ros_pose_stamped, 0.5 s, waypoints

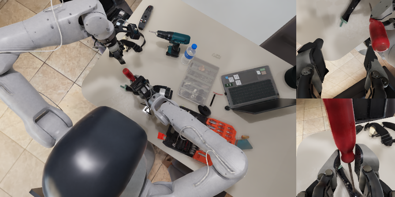R 357 137 246, 20 95 -25, 98 -21 0, 23. L 398 224 336, 0 -26 -96, -56 -80 22, 58. Camera 199 -61 1086, 14 10 -99, 56 -83 0
right_pose: {position: {x: 0.3574, y: 0.1372, z: 0.2455}, orientation: {x: -0.615, y: -0.496, z: -0.476, w: 0.387}}
right_gripper: {position: 0.0226}
left_pose: {position: {x: 0.3975, y: 0.2239, z: 0.3359}, orientation: {x: 0.948, y: -0.289, z: 0.037, w: 0.128}}
left_gripper: {position: 0.0584}

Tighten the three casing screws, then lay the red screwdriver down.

right_pose: {position: {x: 0.3792, y: 0.1701, z: 0.2281}, orientation: {x: -0.647, y: -0.424, z: -0.534, w: 0.341}}
right_gripper: {position: 0.0000}
left_pose: {position: {x: 0.3979, y: 0.2232, z: 0.3359}, orientation: {x: 0.948, y: -0.289, z: 0.036, w: 0.129}}
left_gripper: {position: 0.0583}
